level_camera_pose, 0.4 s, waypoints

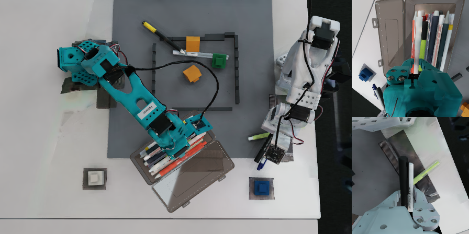R 197 817 97, -3 100 -6, 87 -1 -49, 20. L -22 796 45, 17 96 -23, -58 28 77, 8. Camera 863, -4 99 16, 100 4 0
R549704274497600494587499451020 L495699261517596477442528577008

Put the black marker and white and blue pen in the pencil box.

R549701273497600494587499451000 L494703261516596478442527577023
